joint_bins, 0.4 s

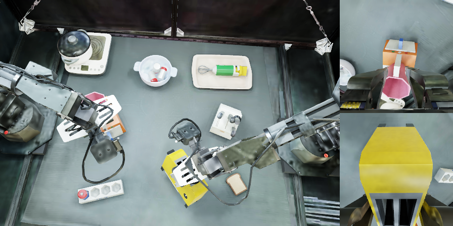R joints 23 6 23 -18 43 93, -137 -64 101, 6 38 -92, -55 78 29, 48. L joints -18 -8 17 11 83 35, -41 171 200, 20 -2 -98, -57 81 -13, 27. Camera -305 -25 877, 41 1 -91, 7 -100 2

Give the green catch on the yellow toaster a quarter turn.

125 122 158 136 59 159 16 108 135 118 142 118 80 110
